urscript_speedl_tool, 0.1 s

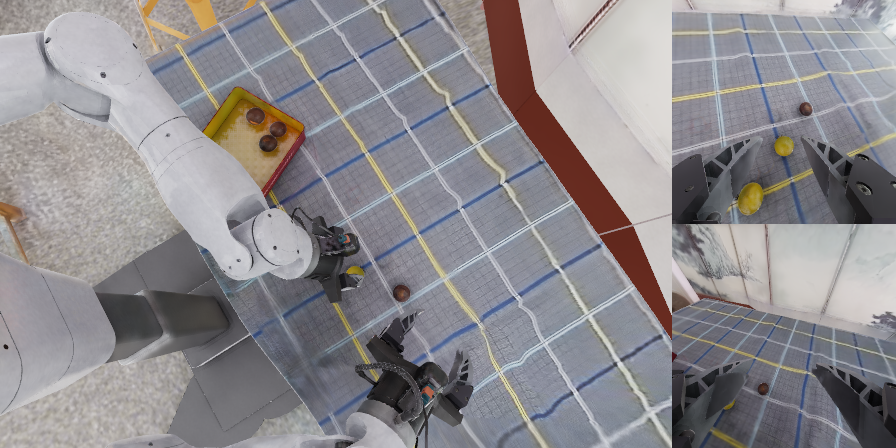R 146 632 -38, 56 56 61, 74 0 -68, 79. L 32 781 86, 56 83 0, 21 -15 -97, 49. Camera 878, 0 98 20, 100 0 0

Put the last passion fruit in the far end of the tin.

speedl(in_tool([0.000, 0.000, 0.000, 0.00, 0.00, 0.00]), a=5) # right
rq_move(0) # right
speedl(in_tool([0.028, 0.072, 0.076, -0.10, 0.06, 0.20]), a=5) # left
rq_move(98) # left
